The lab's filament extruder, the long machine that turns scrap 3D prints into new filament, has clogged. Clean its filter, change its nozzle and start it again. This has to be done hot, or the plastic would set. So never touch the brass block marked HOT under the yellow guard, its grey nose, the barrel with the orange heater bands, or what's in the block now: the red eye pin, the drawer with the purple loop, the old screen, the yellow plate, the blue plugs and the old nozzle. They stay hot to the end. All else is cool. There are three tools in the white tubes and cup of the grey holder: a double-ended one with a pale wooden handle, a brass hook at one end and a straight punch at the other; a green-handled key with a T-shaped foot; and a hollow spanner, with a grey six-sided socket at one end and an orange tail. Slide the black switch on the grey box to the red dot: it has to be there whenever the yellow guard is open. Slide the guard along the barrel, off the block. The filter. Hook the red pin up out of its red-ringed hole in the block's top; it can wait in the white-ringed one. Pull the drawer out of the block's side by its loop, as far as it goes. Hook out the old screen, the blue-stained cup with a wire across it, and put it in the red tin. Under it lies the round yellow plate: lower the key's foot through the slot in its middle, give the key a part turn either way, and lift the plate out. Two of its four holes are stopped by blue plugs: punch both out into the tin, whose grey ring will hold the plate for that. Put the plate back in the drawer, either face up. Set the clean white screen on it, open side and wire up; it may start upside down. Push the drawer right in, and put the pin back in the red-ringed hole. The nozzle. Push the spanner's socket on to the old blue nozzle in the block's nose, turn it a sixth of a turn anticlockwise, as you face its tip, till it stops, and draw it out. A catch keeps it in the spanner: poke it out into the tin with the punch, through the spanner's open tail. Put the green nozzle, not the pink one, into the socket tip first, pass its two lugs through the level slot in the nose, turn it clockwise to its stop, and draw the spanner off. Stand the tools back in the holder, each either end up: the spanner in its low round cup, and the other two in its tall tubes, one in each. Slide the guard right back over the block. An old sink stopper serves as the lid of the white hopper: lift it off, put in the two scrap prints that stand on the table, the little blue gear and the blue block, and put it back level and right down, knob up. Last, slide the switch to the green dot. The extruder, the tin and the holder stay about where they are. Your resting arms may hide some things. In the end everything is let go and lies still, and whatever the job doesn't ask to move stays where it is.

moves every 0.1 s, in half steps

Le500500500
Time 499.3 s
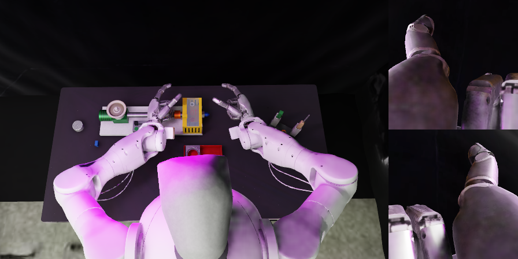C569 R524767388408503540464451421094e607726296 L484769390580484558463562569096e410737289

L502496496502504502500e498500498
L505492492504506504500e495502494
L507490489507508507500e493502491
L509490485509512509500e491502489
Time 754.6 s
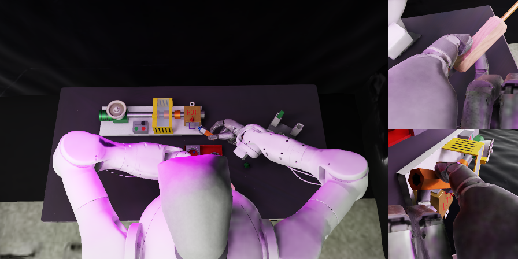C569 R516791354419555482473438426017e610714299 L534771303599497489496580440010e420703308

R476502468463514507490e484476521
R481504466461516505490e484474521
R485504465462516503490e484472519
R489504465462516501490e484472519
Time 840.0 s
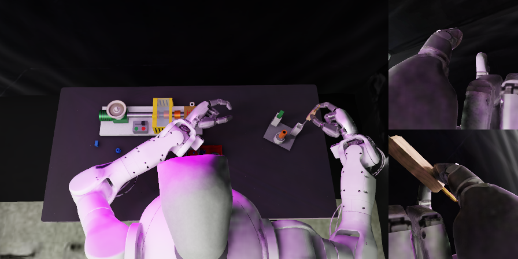C569 R610756365425547546449503414013e618742244 L533750361600505498500534594032e420745290

hold
hold
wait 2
R498506502500502502490
R496514504502506504490
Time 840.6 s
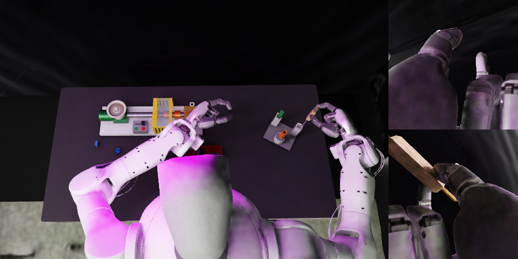C569 R610757366425547548448503415013e617742244 L533750361600505498500534594032e420745290

R498522504502506504490
R498526502
R498526500
R500526500
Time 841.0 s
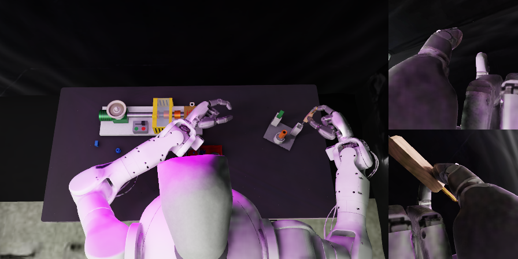C569 R610763366426546549446503416013e615745244 L533750361600505498500534594032e420745290

R500524500
R498524500
R498524500
R500524500
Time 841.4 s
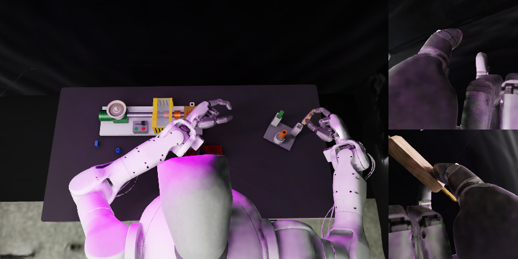C569 R610768366426546549446503416013e614746245 L533750361600505498500534594032e420745290

R500526502
R500526502
R498524500
R498524500
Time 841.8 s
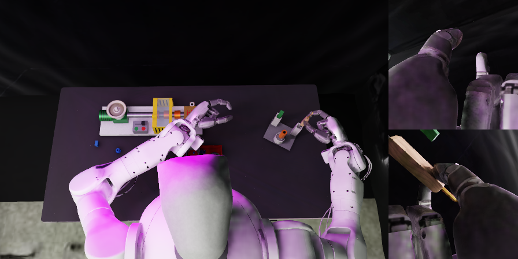C569 R610774366426546549446503416013e613747246 L533750361600505498500534594032e420745290

R500526500
R500524500
R498520500
R498516500
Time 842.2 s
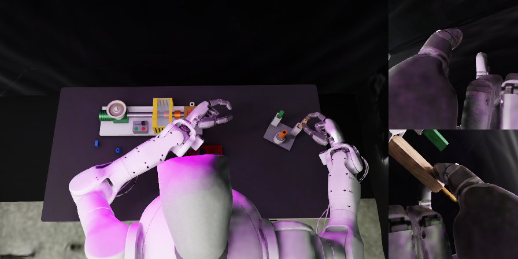C569 R610779366426545549446503416013e612748247 L533750361600505498500534594032e420745290

R500510500
R500508500
R500504500500502500520
R500502500500502500520
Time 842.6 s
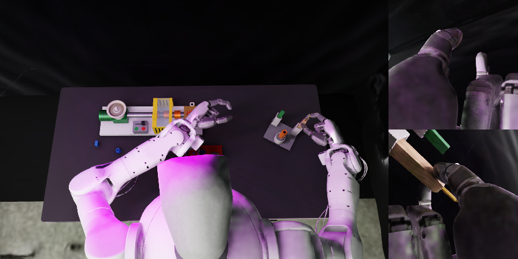C569 R610780366426545550445503416020e612749247 L533750361600505498500534594032e420745290

R500502500500500500515
hold
hold
hold
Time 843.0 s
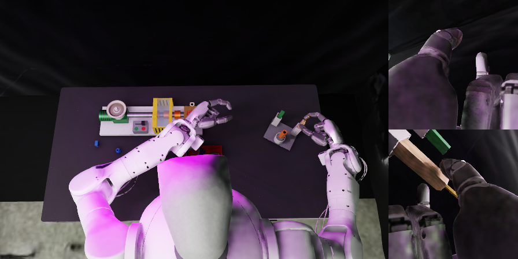C569 R610780366426545550445503416028e612749247 L533750361600505498500534594032e420745290

hold
R504494496
R508488495
R513482491
R517480489
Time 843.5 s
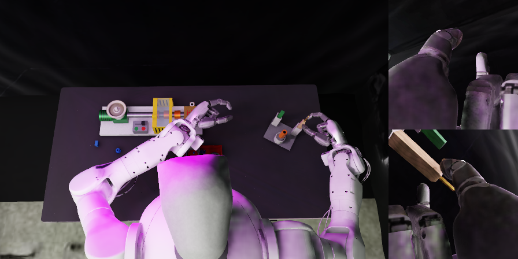C569 R612777365426545550446503416028e613747246 L533750361600505498500534594032e420745290

R519482489
R517482489
R509488493
R511488493
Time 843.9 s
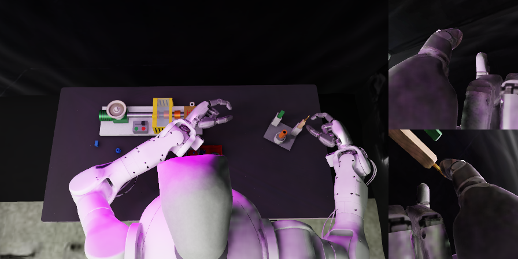C569 R614774363426545550446503416028e615746244 L533750361600505498500534594032e420745290

R515484491
R517480489
R517480489
R510490495
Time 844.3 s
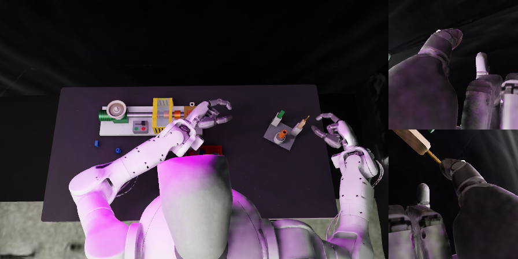C569 R617770361426545550446503416028e616744242 L533750361600505498500534594032e420745290

R508492495
R511490493
R506492496
hold
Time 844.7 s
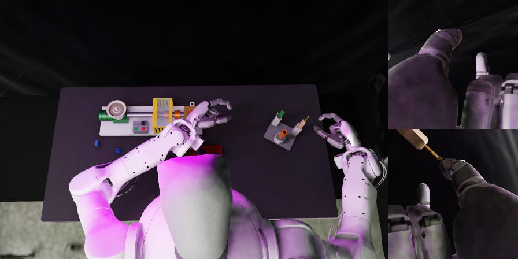C569 R619768360426545550446503416028e617743242 L533750361600505498500534594032e420745290

hold
hold
L496500502504500500500e498502498
L483498507510502505500e495502494
L467500513517502511500e487502489
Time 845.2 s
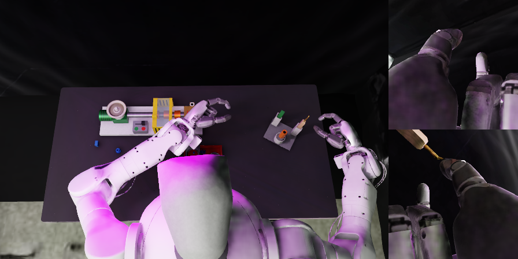C569 R619768360426545550446503416028e617743242 L531749362600507498500529596032e419745289

L448504518523504516500e479502482
L432512521526506522500e474502478
L416522523527506532500e470500474
L402534526527504540500e466500469
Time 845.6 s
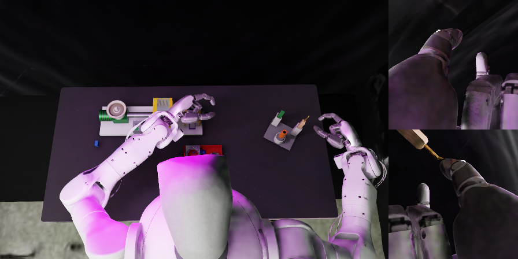C569 R619768360426545550446503416028e617743242 L515753367596528497501509600032e413745284

L387546527525504544500e467498467
L374558524518502550500e465496467
L362562521512500553500e465494465
L356562516508498553500e469492467
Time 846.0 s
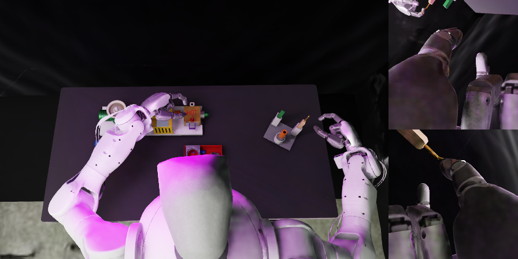C569 R619768360426545550446503416028e617743242 L488765372579562501502497600032e406744278

L357558512502496550500e470490470
L365550507496494546500e476490474
L381538502495494540500e480492478
L410526499496496530500e485494483
